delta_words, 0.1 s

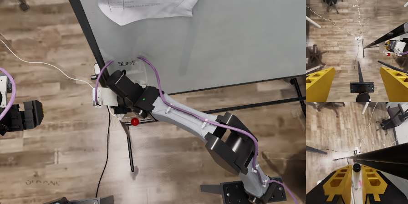R -137 894 287, -55 78 29, 4 -32 95, 16. L -346 670 178, -3 89 45, 100 -2 9, 93. Camera 1914, 0 96 29, 100 0 0

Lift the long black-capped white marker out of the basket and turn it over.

R right 12 up 55 near 5 cw 1 close 16 L right 0
